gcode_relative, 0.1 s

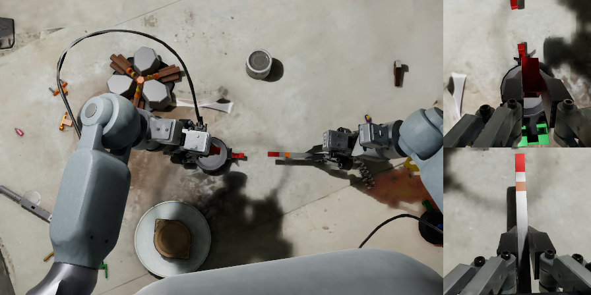R 312 -213 36, 10 61 -78, 99 -17 0, 11. L 341 9 108, -8 -57 -82, -95 29 -10, 16. Camera 117 19 1204, 20 -3 -98, -14 -99 0

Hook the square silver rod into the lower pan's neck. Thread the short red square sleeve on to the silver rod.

T1 G91 G1 X0.0 Y0.0 Z0.0 A0.0 B0.0 C0.0 S0.0
T2 G91 G1 X-0.6 Y-11.7 Z-3.4 A-1.9 B1.2 C0.8 S0.0
